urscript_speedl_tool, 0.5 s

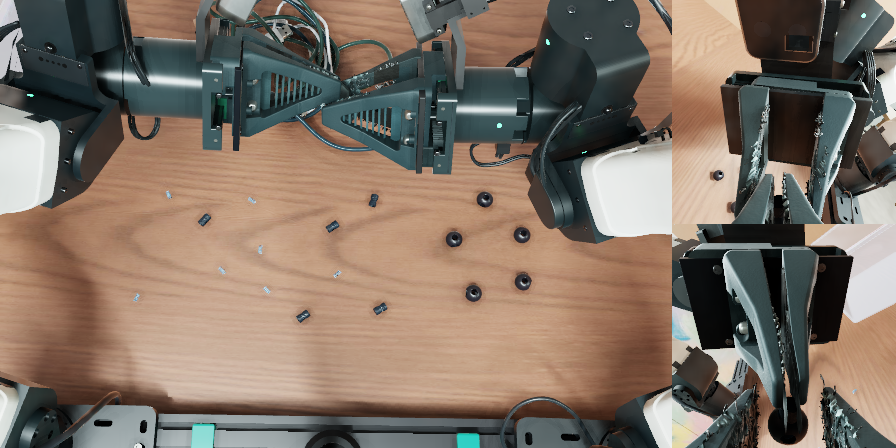R -3 495 260, -100 4 6, 7 57 82, 30. L -14 482 269, 99 13 0, 8 -61 -79, 6. Camera 685, -1 95 32, 100 1 0

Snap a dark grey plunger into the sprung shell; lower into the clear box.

speedl(in_tool([-0.018, 0.007, -0.019, -0.02, 0.02, 0.00]), a=5) # right
rq_move(171) # right
speedl(in_tool([0.019, -0.001, -0.014, 0.01, 0.00, 0.00]), a=5) # left
rq_move(255) # left
